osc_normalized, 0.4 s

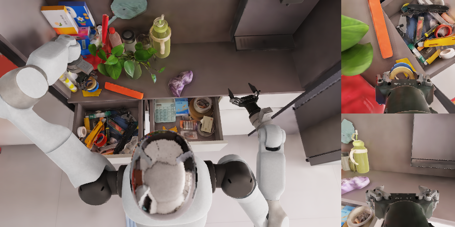R 426 -360 102, 94 22 -27, 23 -97 0, 102. L 492 366 46, -1 0 -100, -82 57 0, 70. Camera -42 -12 1036, 34 -1 -94, -5 -100 0

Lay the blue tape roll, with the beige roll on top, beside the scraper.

[0.000, 0.000, 0.000, 0.000, 0.000, 0.000, -1.00, 0.148, 0.061, -0.040, 0.007, 0.004, -0.196, 0.42]
